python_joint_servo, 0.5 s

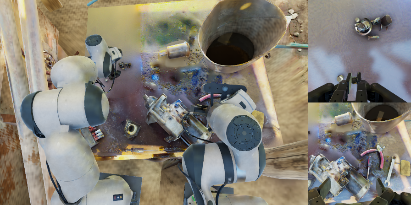R joints 10 -62 5 -163 -1 127 12, 343 -150 388, 44 1 -90, 1 -100 0, 89. L joints 11 32 -1 -116 1 147 19, 588 330 37, -1 0 -100, -18 -98 0, 15. Camera 94 3 1139, 32 6 -95, 11 -99 -3
right.servo_j([0.166, -1.077, 0.086, -2.847, -0.021, 2.208, 0.209])
right.gripper.move(0.089)
left.servo_j([0.197, 0.567, -0.014, -2.020, 0.019, 2.574, 0.336])
left.gripper.move(0.015)

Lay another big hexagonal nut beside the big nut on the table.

left.servo_j([0.198, 0.597, -0.012, -2.022, 0.019, 2.610, 0.335])
left.gripper.move(0.000)
